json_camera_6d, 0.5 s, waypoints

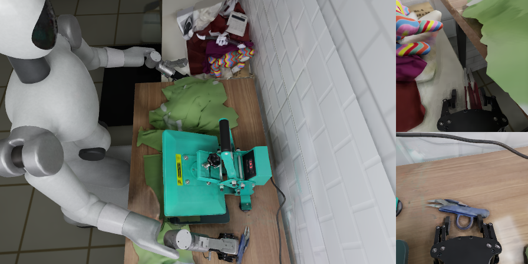R 133 433 946, 79 34 51, -9 89 -45, 56. L -32 -256 1420, 80 46 38, -28 85 -45, 49. Camera 1054, 0 -46 -89
{"right": {"position": [0.133, 0.433, 0.946], "rotation": [0.607, -0.312, -0.731, -0.091, 0.887, -0.453], "gripper": 0.056}, "left": {"position": [-0.032, -0.256, 1.420], "rotation": [0.529, -0.259, -0.808, -0.277, 0.847, -0.453], "gripper": 0.049}}

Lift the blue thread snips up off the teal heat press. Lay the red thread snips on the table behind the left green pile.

{"right": {"position": [0.133, 0.433, 0.947], "rotation": [0.611, -0.311, -0.728, -0.092, 0.886, -0.455], "gripper": 0.022}, "left": {"position": [-0.032, -0.254, 1.420], "rotation": [0.525, -0.259, -0.811, -0.279, 0.848, -0.451], "gripper": 0.015}}
